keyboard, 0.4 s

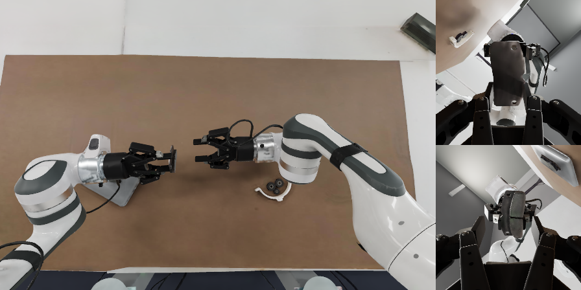R -49 592 63, -100 -1 -5, 3 71 -70, 60. L -125 568 27, 100 5 7, -2 -70 71, 42. Camera 764, 2 99 13, 100 -2 0

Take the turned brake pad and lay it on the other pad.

R> d42 r40 w3 z28 L> a47 f13 s7 k3 q2 j16 x41
